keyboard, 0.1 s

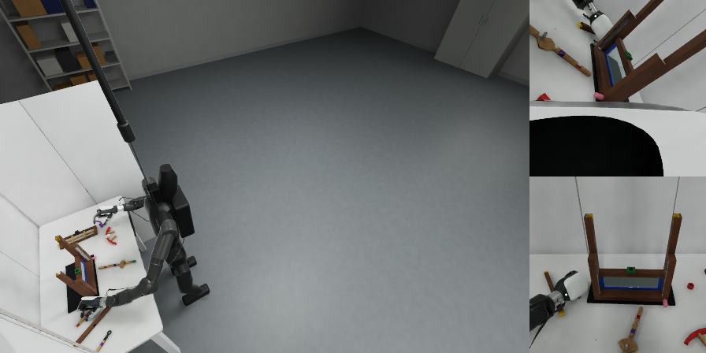R -1158 1530 1027, -3 26 -96, -68 -72 -18, 44, tips -61 120 175, -55 187 167, -41 122 106, -58 127 97, -85 124 93. L -1068 1683 468, -40 50 -77, -89 0 46, 24, tips -6 129 185, -6 174 180, 5 124 115, 24 130 113, 45 130 116. Camera 1692, 0 72 70, 100 0 0

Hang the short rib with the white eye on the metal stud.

R> z6 L> r2 s1 x3
